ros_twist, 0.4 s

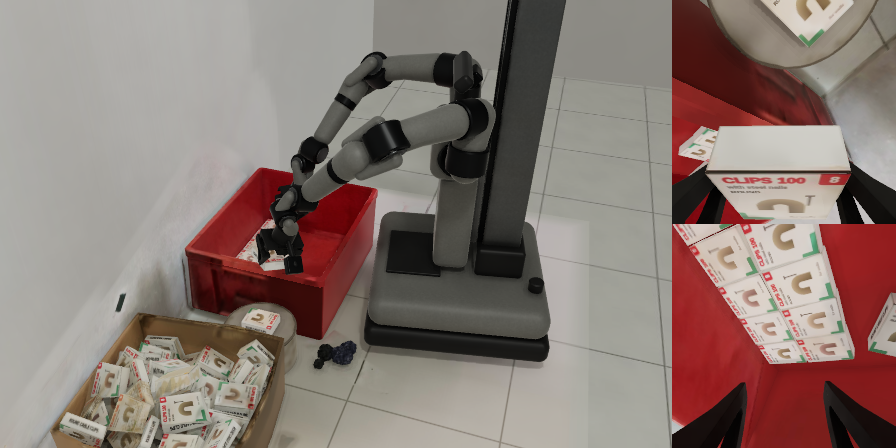R 476 -91 207, 41 7 -91, -75 59 -30, 49. L 448 202 278, 38 -14 -91, 80 55 24, 62. Camera 93 1577 1354, 11 -82 -56, -99 -13 0

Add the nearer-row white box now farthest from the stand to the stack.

right_twist: {linear: {x: 0.024, y: -0.053, z: -0.085}, angular: {x: 0.12, y: 0.11, z: -0.70}}
right_gripper: {position: 0.038}
left_twist: {linear: {x: 0.003, y: 0.125, z: -0.024}, angular: {x: -0.16, y: 0.17, z: 0.69}}
left_gripper: {position: 0.044}
